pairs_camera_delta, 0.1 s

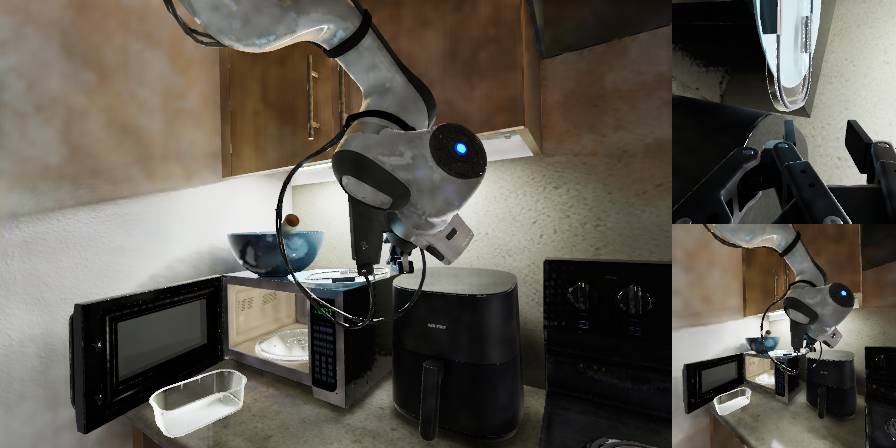R 112 55 667, -6 39 92, -5 -92 39, 42. Camera 425, -2 -100 0

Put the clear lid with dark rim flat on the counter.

position x=-2 y=+40 z=+11 rotation rx=+10.5 ry=-1.7 rz=+1.1 grip=+1
